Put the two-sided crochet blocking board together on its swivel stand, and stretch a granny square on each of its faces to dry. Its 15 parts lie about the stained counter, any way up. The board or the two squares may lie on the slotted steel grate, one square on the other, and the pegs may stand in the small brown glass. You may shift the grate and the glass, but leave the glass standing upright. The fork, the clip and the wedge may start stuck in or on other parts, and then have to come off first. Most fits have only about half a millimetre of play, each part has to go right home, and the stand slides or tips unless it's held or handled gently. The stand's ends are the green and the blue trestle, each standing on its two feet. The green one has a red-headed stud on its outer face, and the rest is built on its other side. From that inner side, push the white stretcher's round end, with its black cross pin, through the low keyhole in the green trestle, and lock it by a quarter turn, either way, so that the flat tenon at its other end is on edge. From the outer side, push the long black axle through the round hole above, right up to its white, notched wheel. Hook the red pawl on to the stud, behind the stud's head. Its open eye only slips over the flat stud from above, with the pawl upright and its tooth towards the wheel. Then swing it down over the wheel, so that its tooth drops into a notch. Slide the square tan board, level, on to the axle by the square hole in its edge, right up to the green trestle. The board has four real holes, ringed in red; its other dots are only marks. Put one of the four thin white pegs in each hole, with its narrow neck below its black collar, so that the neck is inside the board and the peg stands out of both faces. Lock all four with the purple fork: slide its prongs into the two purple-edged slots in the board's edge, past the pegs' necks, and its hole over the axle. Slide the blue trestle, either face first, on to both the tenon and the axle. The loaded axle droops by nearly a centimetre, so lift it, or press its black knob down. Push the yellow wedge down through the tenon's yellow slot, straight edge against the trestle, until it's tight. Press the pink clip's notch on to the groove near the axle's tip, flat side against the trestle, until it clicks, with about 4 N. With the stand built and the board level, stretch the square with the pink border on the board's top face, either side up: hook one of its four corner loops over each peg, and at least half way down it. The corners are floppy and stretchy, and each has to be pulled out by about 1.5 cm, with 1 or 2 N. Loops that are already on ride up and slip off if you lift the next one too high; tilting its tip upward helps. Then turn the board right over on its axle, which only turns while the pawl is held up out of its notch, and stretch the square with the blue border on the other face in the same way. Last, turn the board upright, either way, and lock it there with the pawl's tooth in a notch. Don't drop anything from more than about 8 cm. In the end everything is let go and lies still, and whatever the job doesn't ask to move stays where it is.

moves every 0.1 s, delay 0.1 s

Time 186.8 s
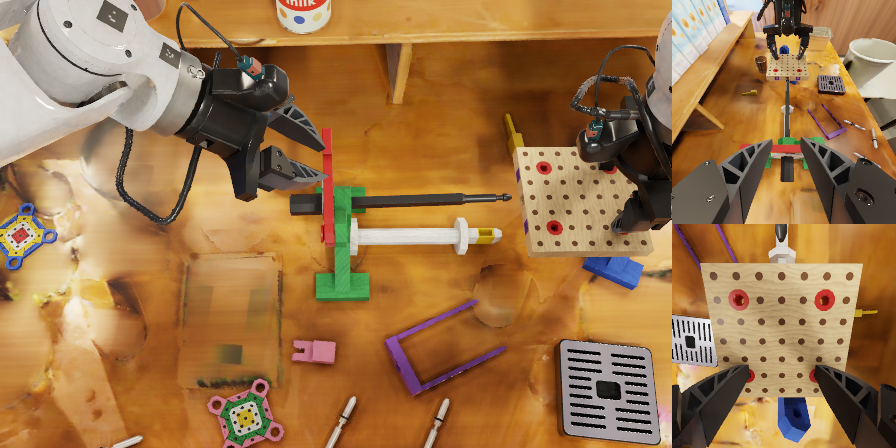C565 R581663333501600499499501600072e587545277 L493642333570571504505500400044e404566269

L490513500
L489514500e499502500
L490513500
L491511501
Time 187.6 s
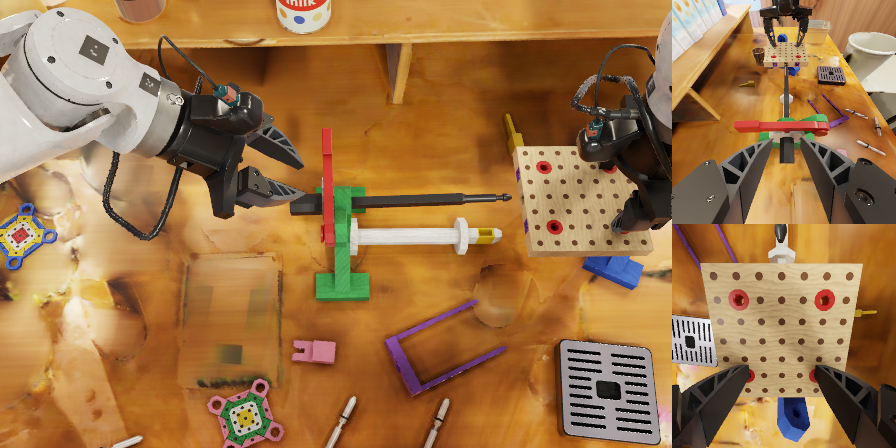C565 R581663333501600499499501600072e587545277 L487651332571571503503500400044e403569269

L493508500
L494508500
L495507500
L495506500
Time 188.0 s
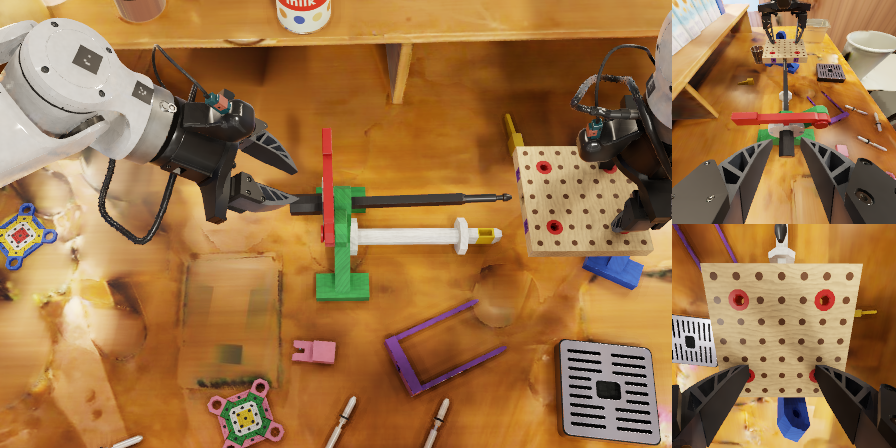C565 R581663333501600499499501600072e587545277 L485653332571570502502500400044e403571270

L495505501
L495505501
L495505501
L495505500
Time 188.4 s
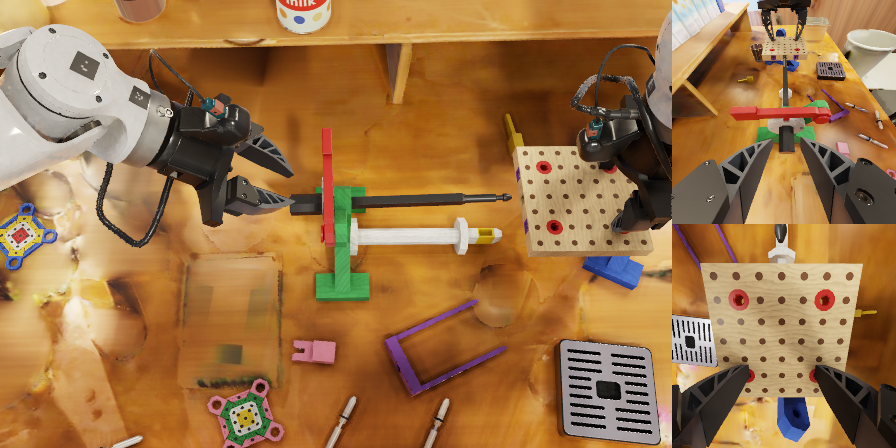C565 R581663333501600499499501600072e587545277 L484655332571570502502500400044e403571270

L496505500
L496505500
L495505501
L495505501
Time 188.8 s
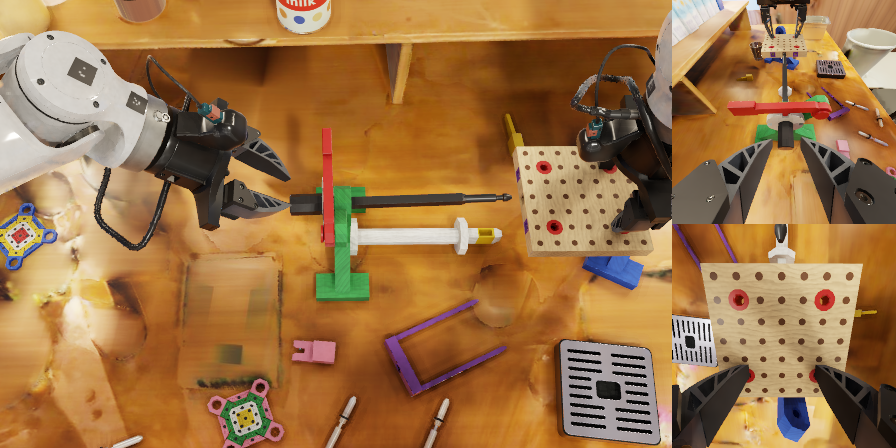C565 R581663333501600499499501600072e587545277 L483657332571570502502500400044e402572270

L495505501500501500500
L496505500
L497504500
L498502500
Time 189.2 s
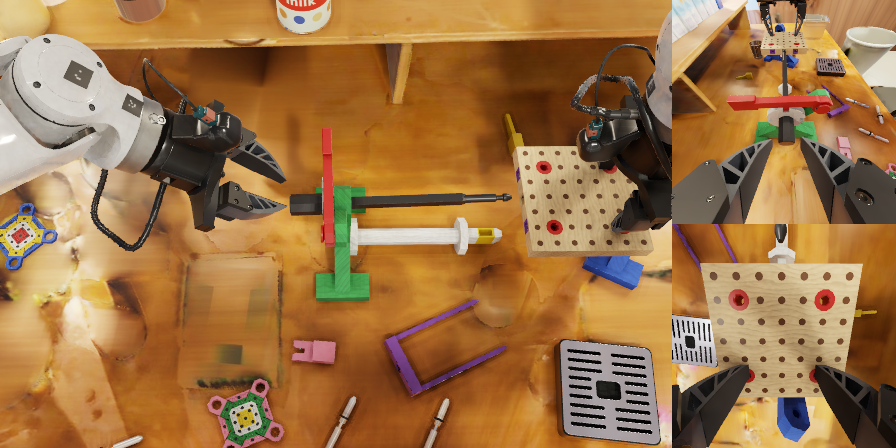C565 R581663333501600499499501600072e587545277 L481658332572570501502500400044e402573270

hold
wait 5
L506506500
L512511500500499499500
L513511499
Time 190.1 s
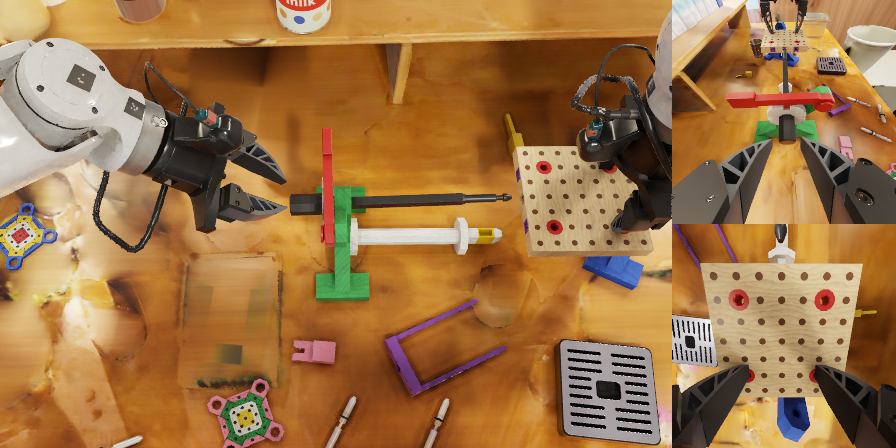C565 R581663333501600499499501600072e587545277 L482660333571570502502501400044e403573271

L512509498
L511507499
L509506499
L506503499
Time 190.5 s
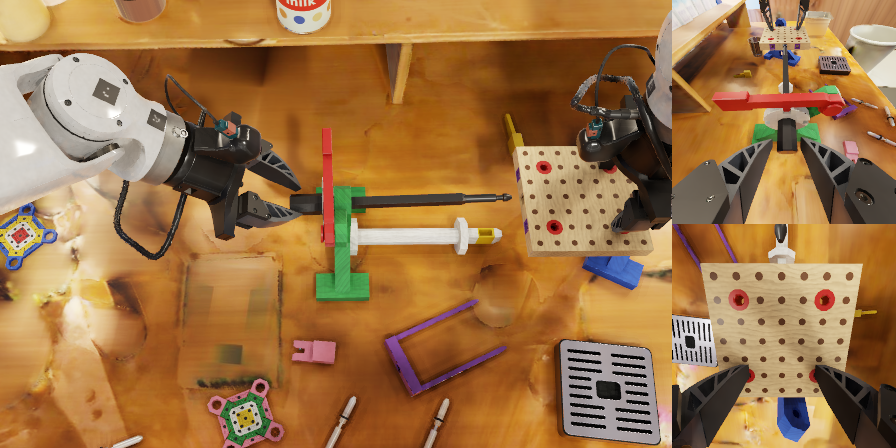C565 R581663333501600499499501600072e587545277 L486664332572570502502500400044e404575273

L505502500
L506502501
L506503500
L505503501
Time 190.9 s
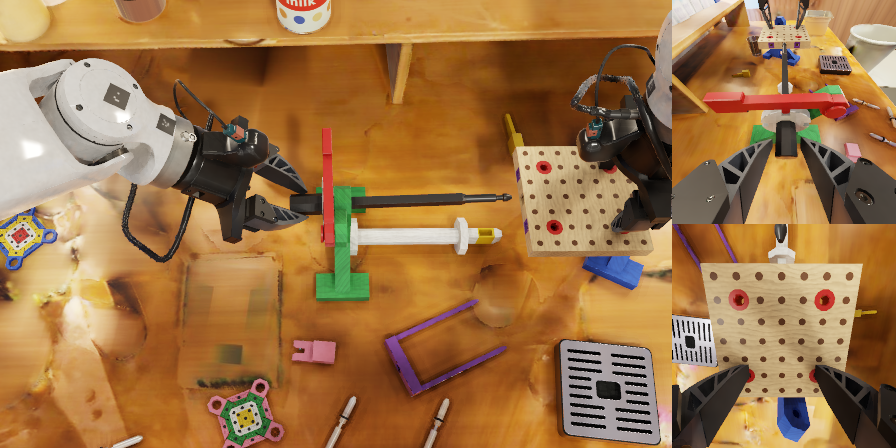C565 R581663333501600499499501600072e587545277 L488665332572570502502500400044e405576274

L505503500
L505502501
L504500500
L502499501
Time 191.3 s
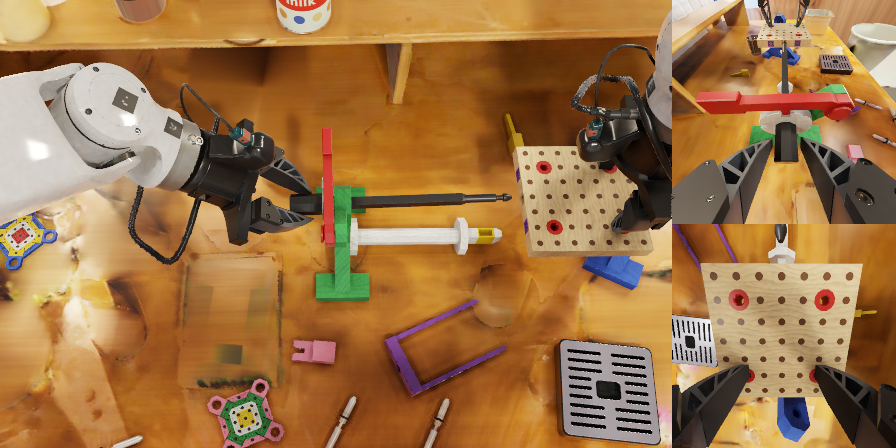C565 R581663333501600499499501600072e587545277 L489666332572570502502500400044e406576275

hold
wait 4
L501500500500500499460
L501500500500500500460
L500500500500500500471
